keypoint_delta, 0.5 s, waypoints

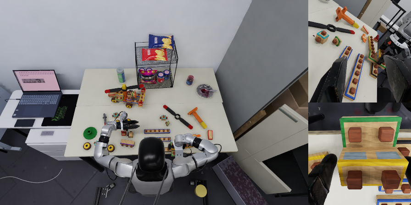R 168 1119 334, 0 100 0, -100 0 -2, 76. L -91 998 453, 98 14 15, 21 -54 -82, 45. Camera 1169, 1 85 53, 100 -2 0

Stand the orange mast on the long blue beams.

R470428559487492523555504516 L509443502481594476471565497
